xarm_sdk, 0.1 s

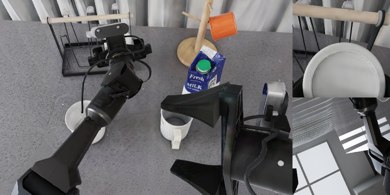R 252 -46 370, 37 87 -33, -44 -15 -89, 99. L 630 78 126, 87 15 -47, 22 -97 10, 78. Camera 112 -10 683, 53 1 -85, 3 -100 0
right.set_servo_cartesian([251.6, -46.5, 370.4, -110.5, 18.7, -30.0])
right.set_gripper_position(847)
left.set_servo_cartesian([630.1, 78.1, 126.1, 168.1, -61.6, 23.4])
left.set_gripper_position(663)

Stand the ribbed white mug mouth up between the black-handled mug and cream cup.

right.set_servo_cartesian([251.2, -46.4, 370.4, -110.6, 18.8, -29.8])
right.set_gripper_position(850)
left.set_servo_cartesian([625.1, 83.3, 142.9, 170.2, -62.7, 22.5])
left.set_gripper_position(314)
